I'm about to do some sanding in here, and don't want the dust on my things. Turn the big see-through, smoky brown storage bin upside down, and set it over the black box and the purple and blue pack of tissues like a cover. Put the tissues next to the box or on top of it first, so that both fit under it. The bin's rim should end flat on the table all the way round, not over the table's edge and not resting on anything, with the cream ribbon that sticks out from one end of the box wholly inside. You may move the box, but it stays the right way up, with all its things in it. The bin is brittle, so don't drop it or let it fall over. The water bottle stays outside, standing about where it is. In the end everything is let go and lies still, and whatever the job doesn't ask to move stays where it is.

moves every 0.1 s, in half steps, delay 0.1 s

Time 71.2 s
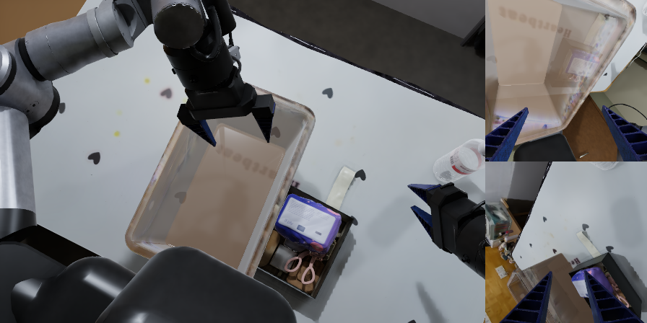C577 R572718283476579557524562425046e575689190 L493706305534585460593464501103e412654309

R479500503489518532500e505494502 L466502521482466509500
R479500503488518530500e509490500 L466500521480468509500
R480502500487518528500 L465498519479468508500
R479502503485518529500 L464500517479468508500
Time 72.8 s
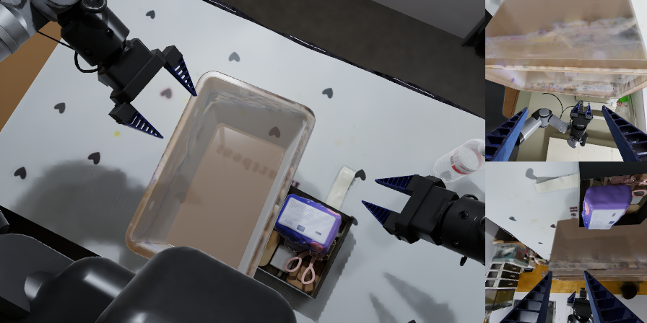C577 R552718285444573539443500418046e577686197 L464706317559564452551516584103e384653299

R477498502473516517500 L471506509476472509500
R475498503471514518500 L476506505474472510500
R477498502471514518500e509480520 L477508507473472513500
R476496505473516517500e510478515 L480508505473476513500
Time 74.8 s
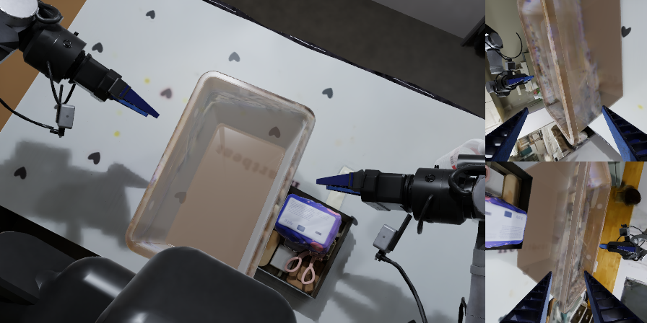C577 R529715287415552510448415505046e577681212 L451714319574549454463587532103e376655293

R488498503486508507500 L496502500486490507500
R486498502486508509500 L495504498486488507500
R487500502486508509500 L494506501487488506500
R493502499492504506500 L497504499493494503500
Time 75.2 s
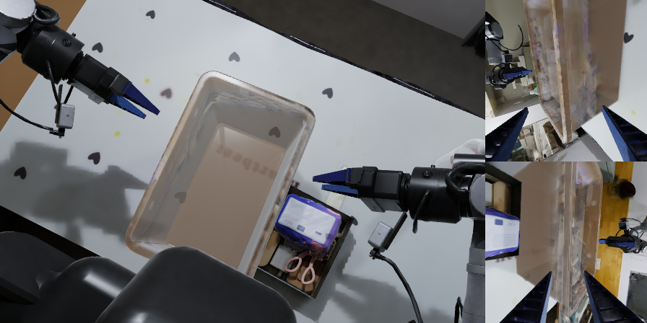C577 R527715287413549510453413516046e576681212 L450715319576548455457588521103e376654293

R496502500
Re504492500
Re506492499
hold
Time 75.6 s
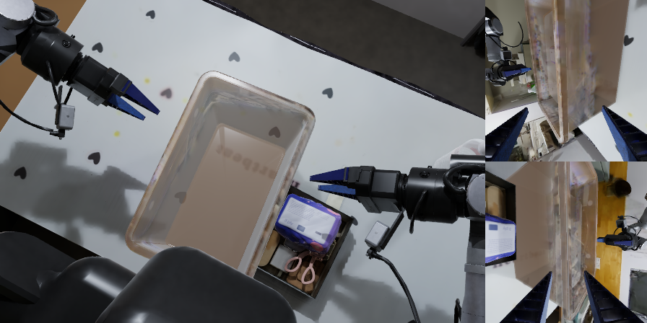C577 R526715287412547510456412519046e576681212 L450715319576548456456588519103e376654292

hold
hold
hold
hold
R477514502500498500500 L519512484496508502460
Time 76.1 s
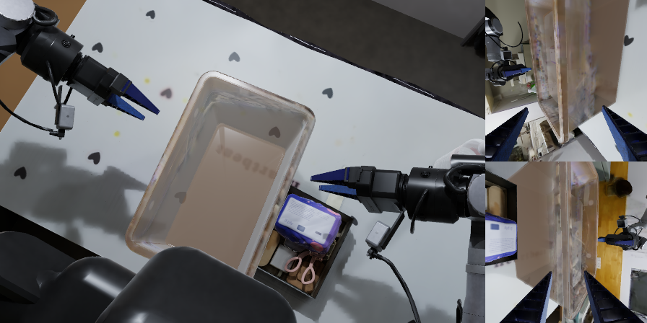C577 R526715287412547510455413519046e576681212 L450715319576548456456588519103e376655293

R456524505498496501500 L536522469493512503460
R450524502496494502500 L540522468494514501460
R474514501 L521512483498508501475
R479510503 L517510490498504501488
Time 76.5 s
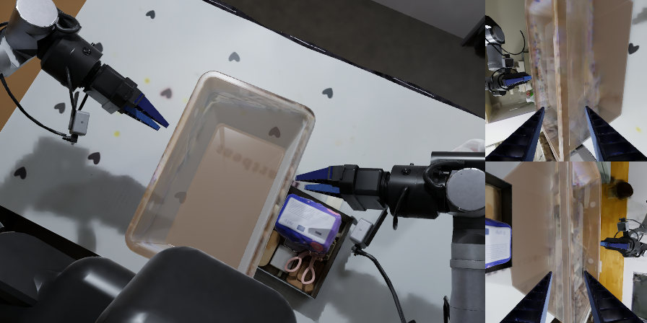C577 R520719288412547508455413519046e575683214 L455719315572547449456588519058e379658295

R477512507 L520512491
R473512504 L523512487497504499500
R479510503 L517510490
R483510501 L514510491
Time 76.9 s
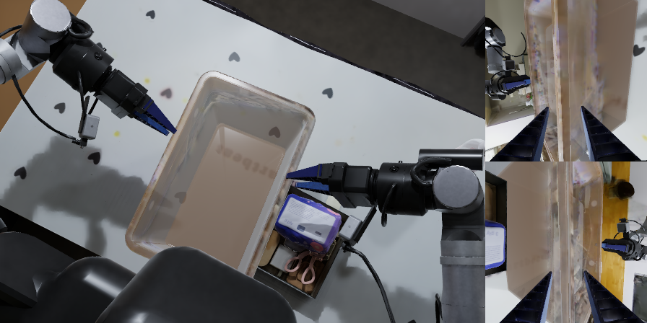C577 R515721290412547507455413519046e573685215 L460721312571546447456588518046e381660296

R487508500 L511508495
R488508499498498501500 L510506493498502501500
R487508502 L508506494
R488508503 L510506493
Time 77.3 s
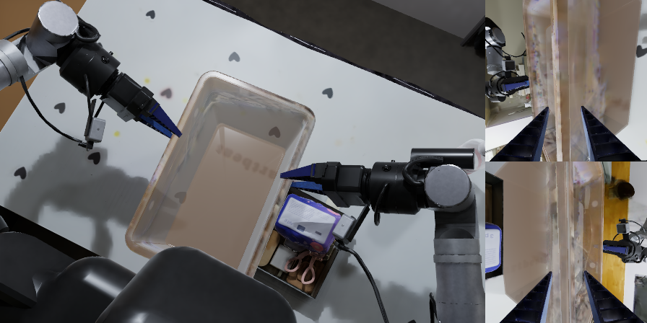C577 R513722290412547507455413519046e572686216 L462722311570546446456588518046e382661296

R490504502 L509506496
R494502501 L505504496
hold
hold
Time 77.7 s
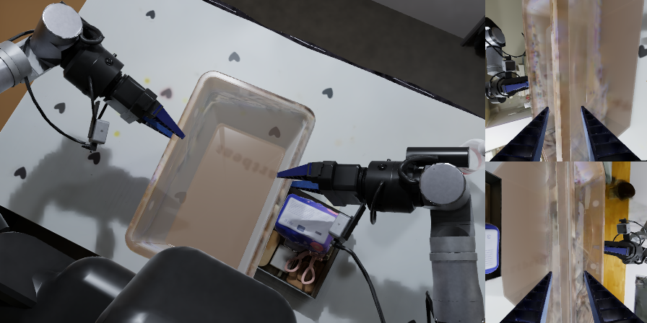C577 R512723291412547506455413519046e571686217 L463723310570546446456588518046e382661296

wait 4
R500500500500500500460 L502500499500502500460
R500500500500500500460 L500500500500502500460
R500500500500500500470 L500500500500500500470
R500498500500500500479 L499502503501500502480
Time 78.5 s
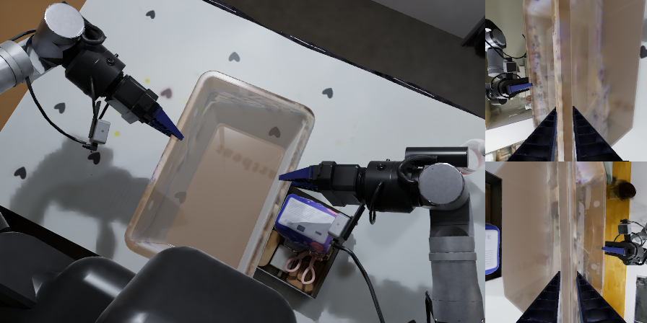C577 R511723290412547506455413519022e571686217 L463723310570546445457588518021e383662296

R500500500500500500479 L499502503501500502480
R500500500500500500479 L498502501501500502480
hold
hold
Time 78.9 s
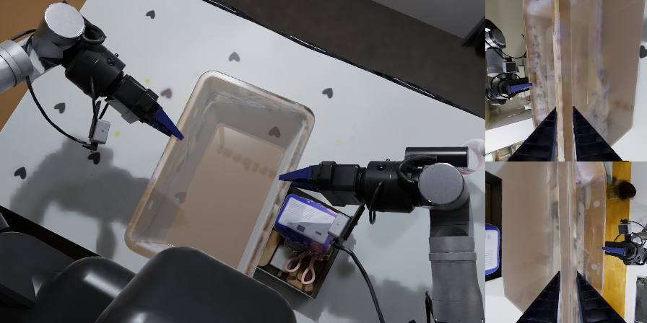C577 R511723290412547506455413519022e571686217 L463723310570546445456588518021e382661296

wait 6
R501482506504500498490 L499486507504500498490
R502466510507500497490 L501470511507500497490
R505448524519500493481 L504450527516500492490
R509436538526500490481 L508436540525502488490
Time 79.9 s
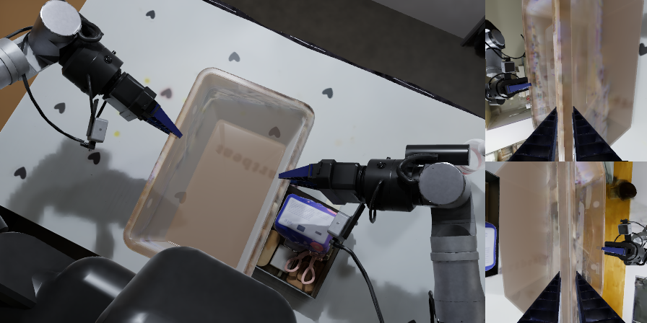C577 R511720292413548508453413516020e572685217 L463720311570548447457588522020e381659296

R509434547533500486481 L510434549532502487490
R511438550535500486490 L511438550535500486490
R512444549537500485490 L511444550534500484490
R512448548537502485490 L512448548534502484490
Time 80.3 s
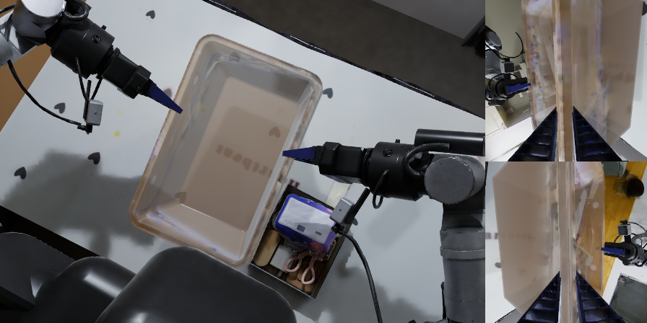C577 R513708301418553519445416497020e574681218 L465708321574552458465584542020e379653295

R511458546535502486490 L511458546534500484490
R512464548535502486490 L511464546534500484490
R511474546535502486490 L510472544533500485490
R511478546537502485490 L510476544534502484490
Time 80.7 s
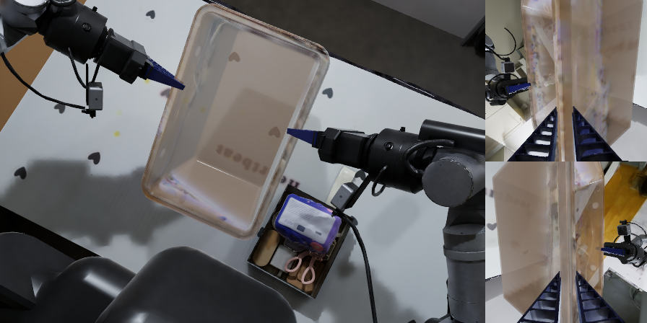C577 R515702310424556533436426477020e575680218 L467702331580553471475574563020e377651294

R509488538537502485490 L508486536534502484490
R508494531535502486490 L507494530533500485490
R504504522533500486490 L503502521533500485490
R501508517536500487490 L501508517534500484490
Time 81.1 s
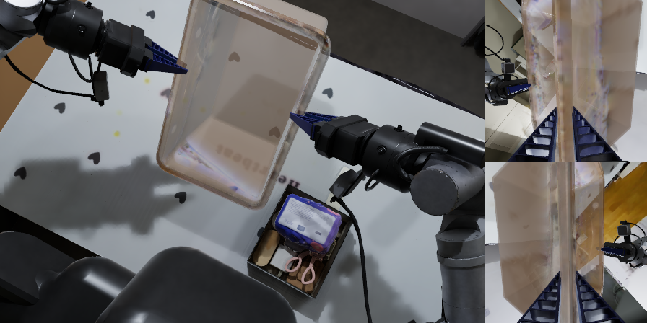C577 R516701317430553548429442460020e574683216 L468701338585549483482558580020e376653293

R499516507536502487490 L499514507533500485490e480530476
R498522501535502486490 L497520499532500483490e478538473
R491528486535502486490 L490526485533500482490
R487532473535502486490 L486532471533500485490
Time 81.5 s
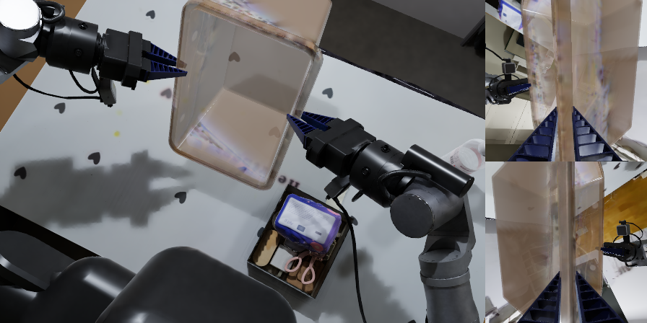C577 R515706318436547561424462448020e572690209 L467706339591542495488537592020e372658288

R493520481521502492490 L492518479515500490490
R495516485514502496490 L494514483510500493490
R495516485519500493490 L494512483518500491490
R493520481514500493490 L492518479514500491490e489540468
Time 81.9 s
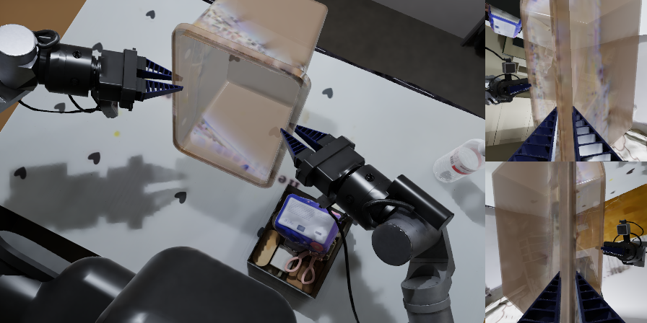C577 R513712313438541567422476443021e568696199 L465712334593536500490524597021e367663282

R494516487511502495490 L493512486510500493490e493538470
R497504495510502498490e483518484 L497500495506500495490
R501506497506502499490e484516490 L501502497505500497490
R502508499 L501504497
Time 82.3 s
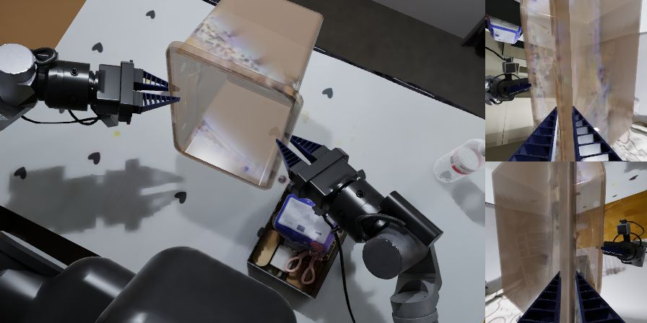C577 R511715310439538570421482442021e565699193 L463716331594534503491518598021e366669277

R503508501504500498490 L501506497
R502510499 L501506497503500496490
R500512500504502498490 L501508497
R499512498 L499508498
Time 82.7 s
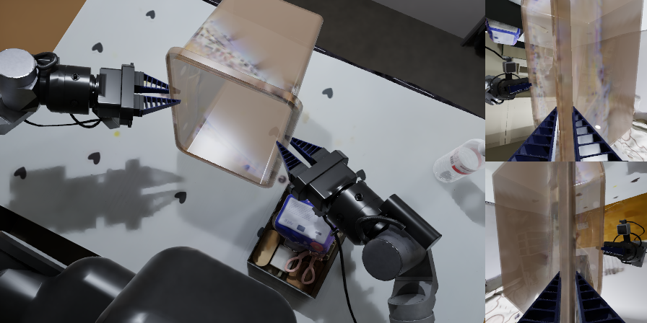C577 R511717309440537571421484441020e564701192 L463717331595532503491516598020e366671276

R499510498 L499508498502502499490
R500506500 L501506497
R501504502
hold
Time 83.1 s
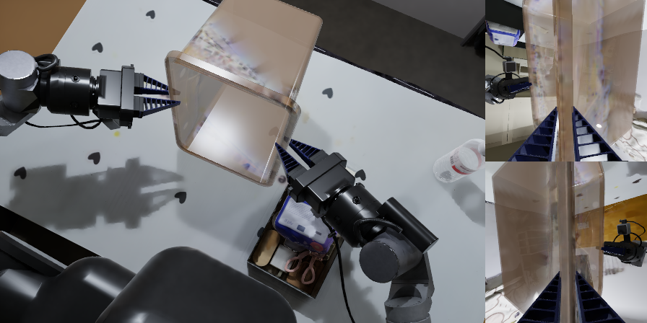C577 R511718309440536572420485441020e563701191 L463718330595531503492515599020e366672276

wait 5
R503502501502500499526 L501502497500500500526
R503502501502500499526 L501502497500500500526
R503504501500500500520 L501500497500500500520
R502504499
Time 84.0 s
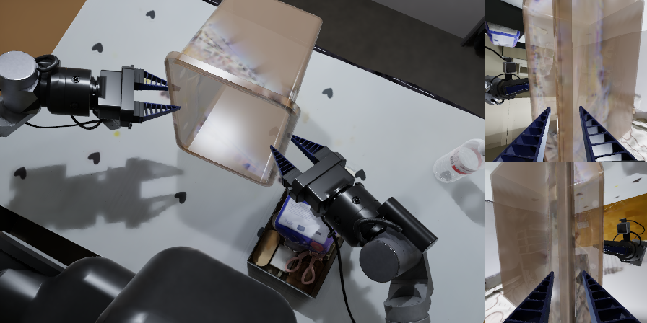C577 R511718309440535572421485441043e563702191 L463719330595532503491515599043e366672275

hold
hold
hold
R505498496494488492500 L494498501502512513500
R508496489486478484500 L486496502503522525500
